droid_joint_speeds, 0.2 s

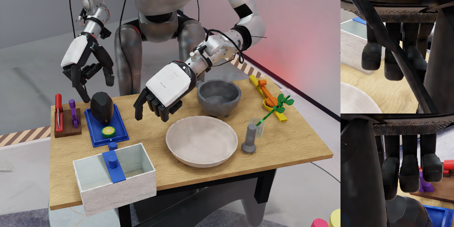R joints 51 -36 4 -42 -4 -2 -60, 66 -230 279, 50 42 -76, 61 -79 -4, 78, tips 8 66 198, -10 200 195, -14 78 131, -32 79 122, -51 87 115. L joints -73 32 -40 -11 39 -7 -37, 181 -99 263, -60 -18 -78, -29 96 0, 76, tips -47 -65 184, -71 -200 181, -50 -79 119, -66 -78 108, -83 -83 96. Camera 949 -281 874, -76 22 -62, 28 96 0

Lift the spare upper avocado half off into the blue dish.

[0.00, 0.02, 0.01, -0.03, -0.01, 0.03, -0.01, 0.17, 0.000, 0.000, 0.000, 0.000, 0.000, 0.000, 0.000, 0.000, 0.000, 0.000, 0.000, 0.000, 0.000, 0.000, 0.000, 0.00, 0.00, 0.00, 0.00, 0.00, 0.00, 0.00, 0.31, 0.000, 0.000, 0.000, 0.000, 0.000, 0.000, 0.000, 0.000, 0.000, 0.000, 0.000, 0.000, 0.000, 0.000, 0.000]
